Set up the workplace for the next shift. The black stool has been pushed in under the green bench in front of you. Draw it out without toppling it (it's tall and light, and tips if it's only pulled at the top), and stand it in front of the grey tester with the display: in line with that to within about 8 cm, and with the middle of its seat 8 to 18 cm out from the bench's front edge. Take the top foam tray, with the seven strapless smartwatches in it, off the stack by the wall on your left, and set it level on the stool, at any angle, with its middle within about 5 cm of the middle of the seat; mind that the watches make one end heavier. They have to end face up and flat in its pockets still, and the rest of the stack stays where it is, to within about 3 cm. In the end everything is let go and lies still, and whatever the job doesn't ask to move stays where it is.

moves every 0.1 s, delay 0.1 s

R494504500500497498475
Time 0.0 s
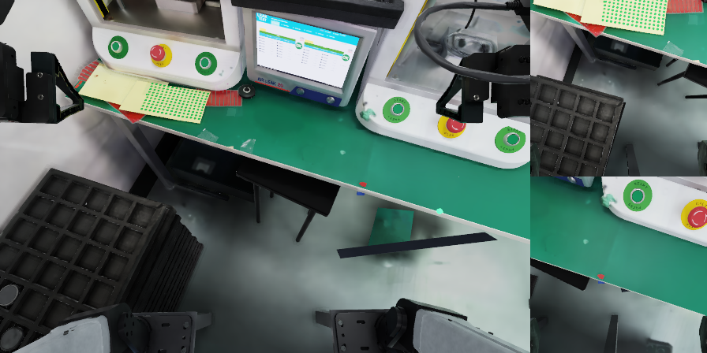C565 R565568305499589545600501499098 L427565305498588548600503498098

R488508500499495497475
R478516500498490494487
R470519501499486491500
R474516501500488491500
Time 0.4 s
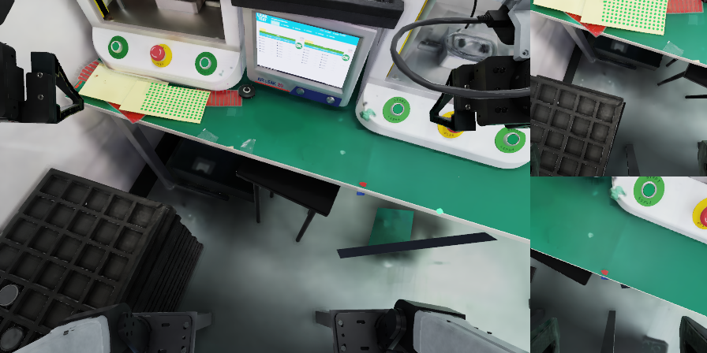C565 R558573305498591541600498510074 L427565305498588548600503498098

R476516502501488491500
R475517504502488490500
R475518503502488491500
R473519504501488491500
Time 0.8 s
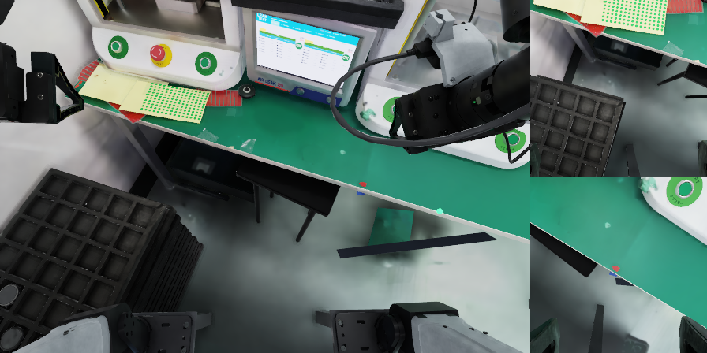C565 R548581305499593538596490527074 L427565305498588548600503498098

R474519505502488490500
R474519505502489491500
R473522504501488491500
R473524505501488491500
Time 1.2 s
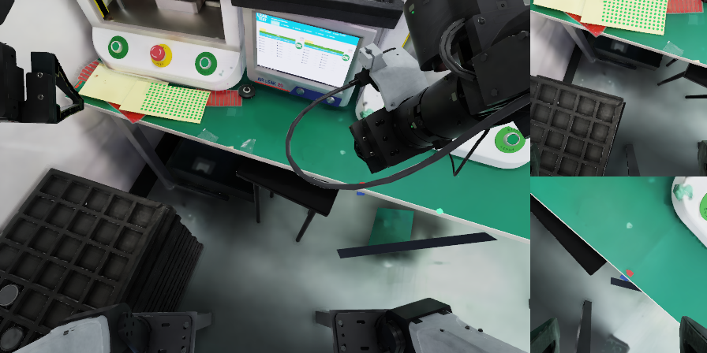C565 R538588304501593537589483541074 L427565305498588548600503498098

R474524506500488491500
R474526506500487491500
R473526506500486491500
R475525505501486491500
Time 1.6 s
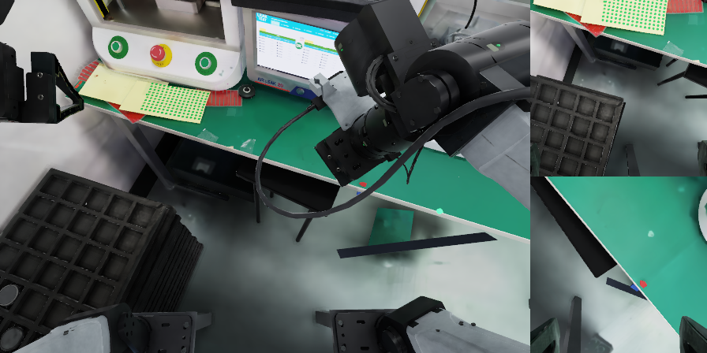C565 R529595305502593535582478553074 L427565305498588548600503498098

R474526505501485491500
R473528505501484491500
R475525504501485491500
R474527504501484491500
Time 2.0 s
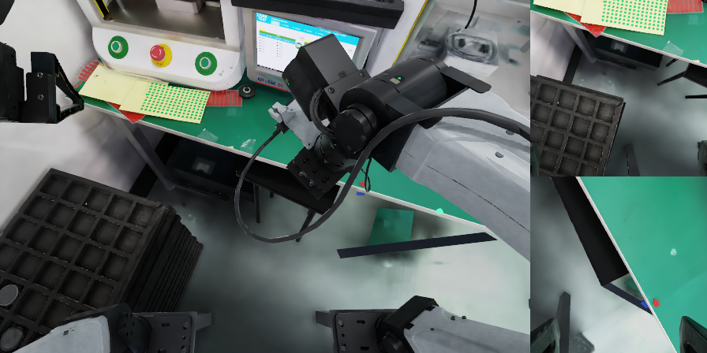C565 R519605305504594534569472567074 L427565305498588548600503498098

R474528505501483490500
R477526504501484491500
R476529504501483490500
R476530504501482490500
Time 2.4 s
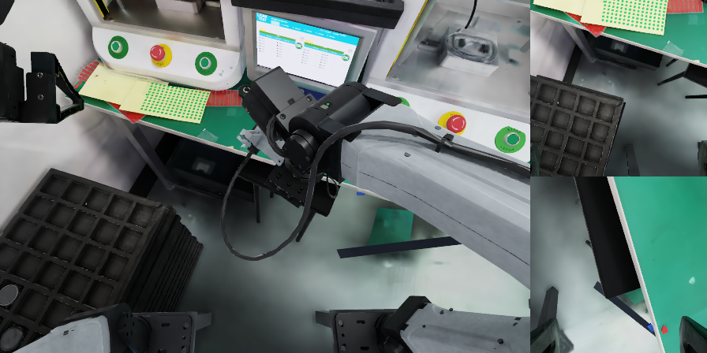C565 R512613305506594534556469577074 L427565305498588548600503498098

R478526503501483491500
R478529503501482490500
R478530503502481490500
R481527503502484491500
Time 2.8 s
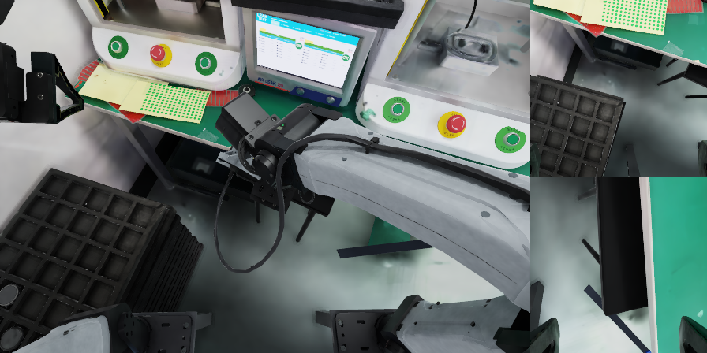C565 R503623306508593535538465586074 L427565305498588548600503498098

R481530503502483490500
R479531504502481489500
R483527503502484490500
R482530503502482489500
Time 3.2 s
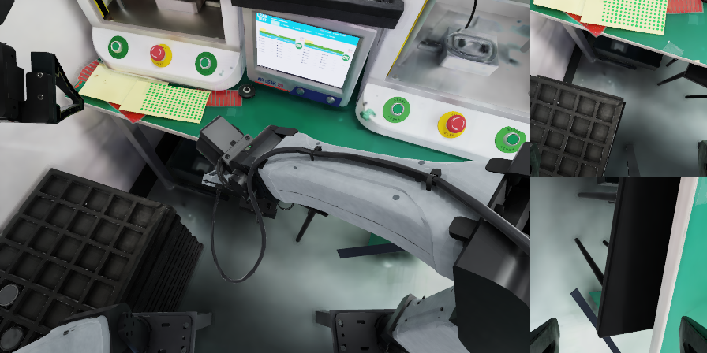C565 R496633306510593536519463591074 L427565305498588548600503498098

R481530505503481488500
R484525504503484490500
R483528504503482488500
R481527508504481488500
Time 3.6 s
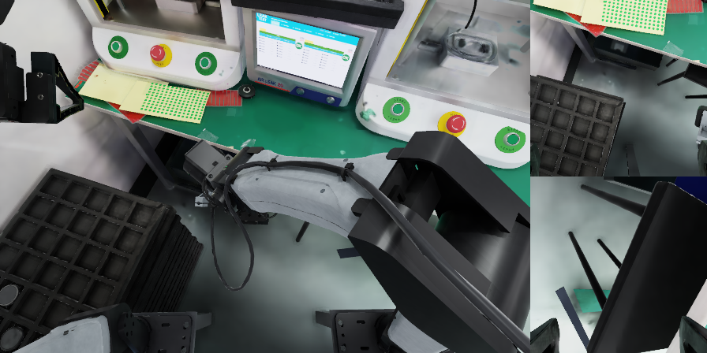C565 R492642305513592538503462592074 L427565305498588548600503498098

R484521508503484490500
R484525507503483488500
R483527508504481487500
R480534509504478484500
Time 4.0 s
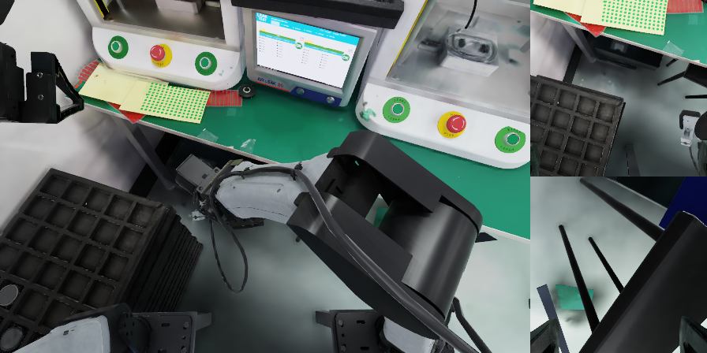C565 R487651306516590541485461591074 L427565305498588548600503498098

R482539508504477482500
R486538509504477481500
R487536511504477481500
R489535511504478480500
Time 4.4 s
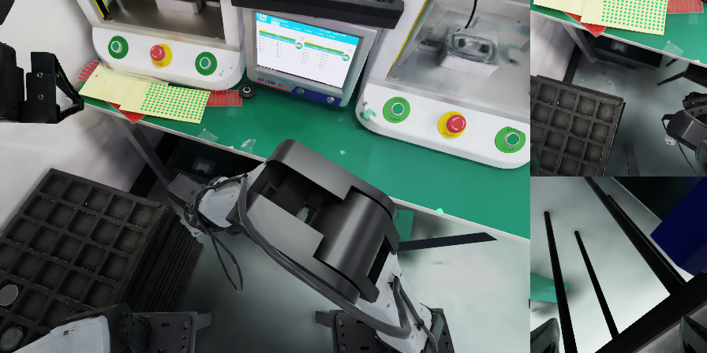C565 R481666308521586547457465583074 L427565305498588548600503498098

R491535511504478479500
R494536511504478478500
R497536511503478477500
R500535511502479476500
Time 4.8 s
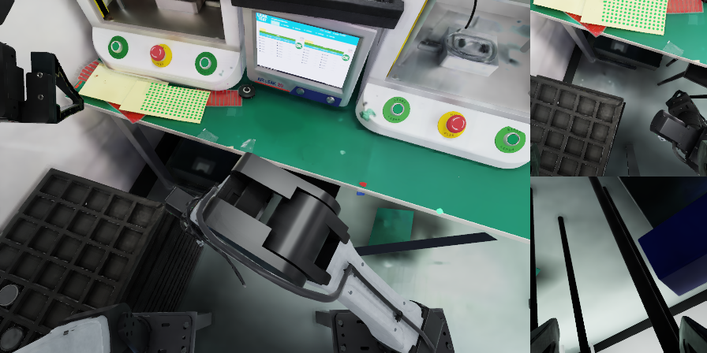C565 R479676311525582552438471573074 L427565305498588548600503498098

R501531510502481477500
R503523508502485480500
R504518506502487482500
R505516505501489483500
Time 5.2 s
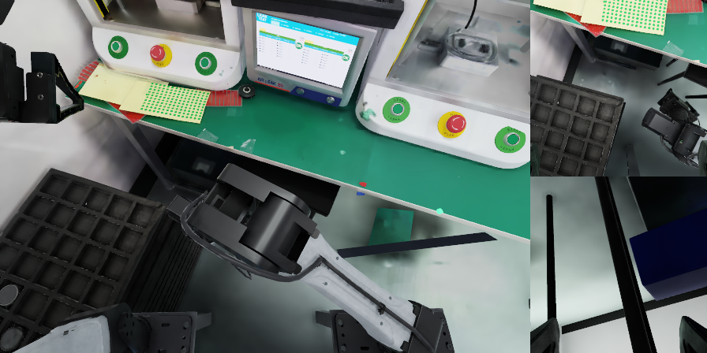C565 R478687314529576558423483561074 L427565305498588548600503498098

R505515504501490485500
R507514503500491486500
R508512501500492486500
R507510501500494488500
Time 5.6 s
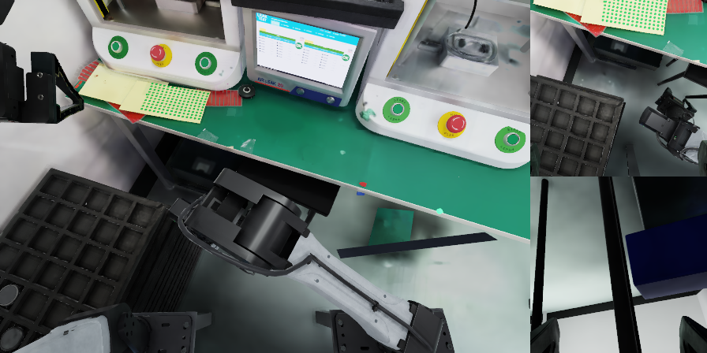C565 R478691316531573561417490555074 L427565305498588548600503498098

R506509501500494489500
R508510500500495489500
R509511500500494488500
R509511499500495489500
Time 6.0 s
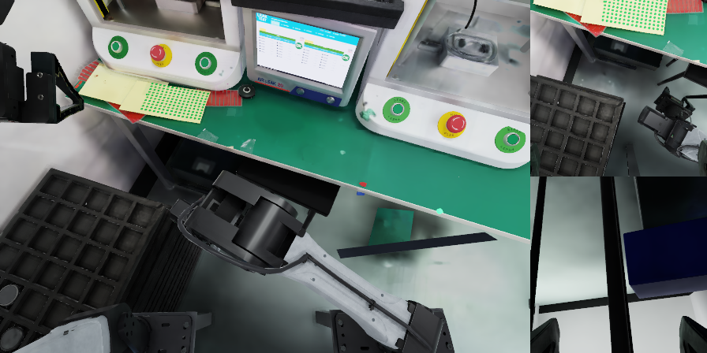C565 R477693317532572562415493553074 L427565305498588548600503498098

R509507498500496491500
R507504498500497492500
R506503498500498493500
R506503498500498493500
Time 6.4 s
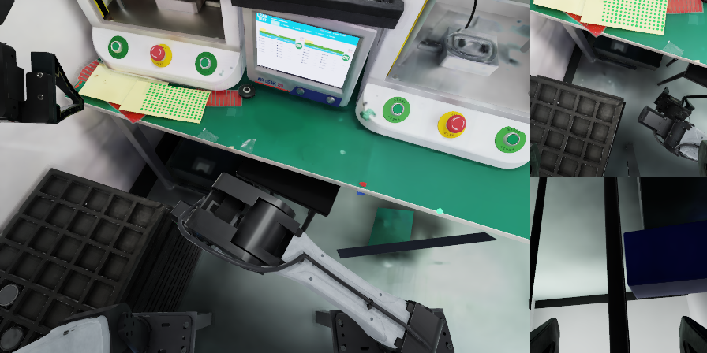C565 R478694317533571562414495551074 L427565305498588548600503498098

R508504497500498493500
R509504496499498493500
R508503496499499495500
R504501497499499497500
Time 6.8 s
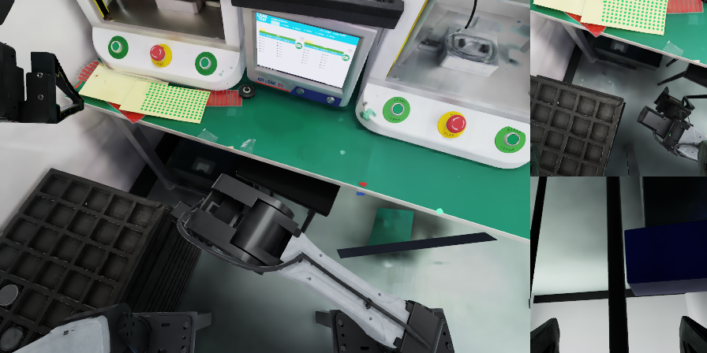C565 R479695317535569563413499549074 L427565305498588548600503498098

R502500498
hold
hold
hold
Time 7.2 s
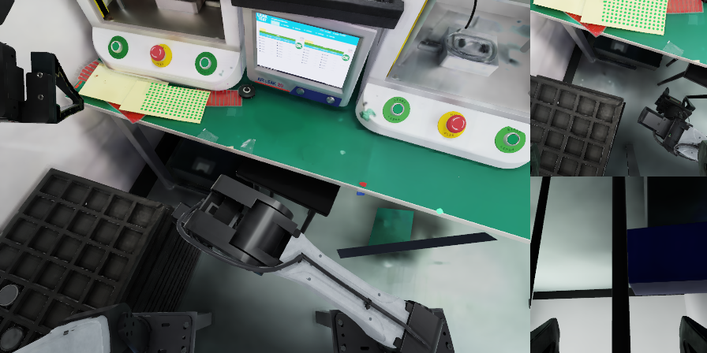C565 R479695317536569563413501549074 L427565305498588548600503498098

hold
R505503507501500500500
R508506515
R512510527503501499500
R516513537504501499500
R515512538505501500500
